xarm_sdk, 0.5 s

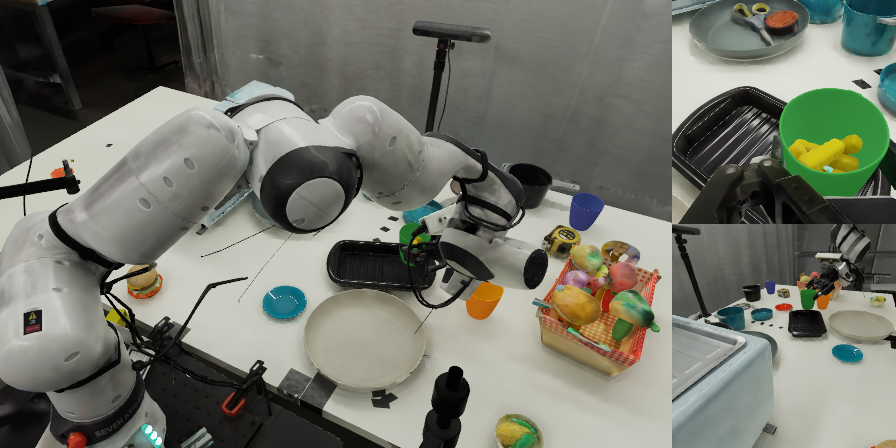R 636 -239 115, 43 75 -50, 87 -50 0, 67. Camera -200 -504 891, 67 37 -64, 49 -87 0
arm.set_servo_cartesian([635.6, -239.4, 114.8, -179.5, -60.3, 59.5])
arm.set_gripper_position(653)

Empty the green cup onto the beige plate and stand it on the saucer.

arm.set_servo_cartesian([634.6, -240.3, 115.9, -179.7, -59.9, 59.7])
arm.set_gripper_position(264)
